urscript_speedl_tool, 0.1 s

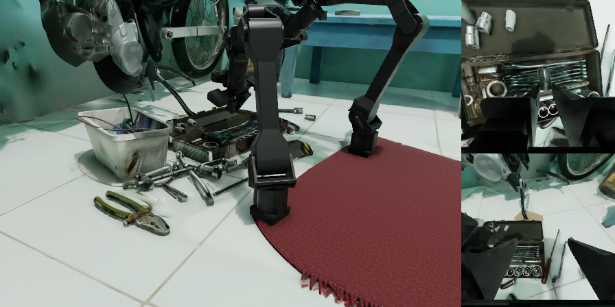R 142 120 1156, -56 66 50, 67 1 74, 86. L 12 301 1044, -8 94 34, 76 -17 63, 16. Camera 409, 0 40 92, 100 0 0

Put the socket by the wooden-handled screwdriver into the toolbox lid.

speedl(in_tool([0.000, 0.000, 0.000, 0.00, 0.00, 0.00]), a=5) # right
rq_move(0) # right
speedl(in_tool([0.203, 0.016, 0.115, -0.12, 0.27, 0.37]), a=5) # left
rq_move(255) # left
